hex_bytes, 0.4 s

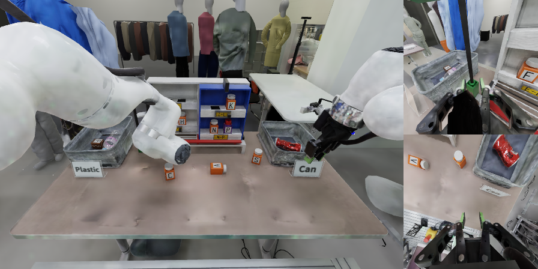R 384 381 444, -6 98 17, 93 0 36, 43. L -263 441 668, -64 26 73, 75 -1 66, 40. Camera 561, 1 55 83, 100 -2 0

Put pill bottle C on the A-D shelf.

80080080080080080084676A7E85607457CF84A48A
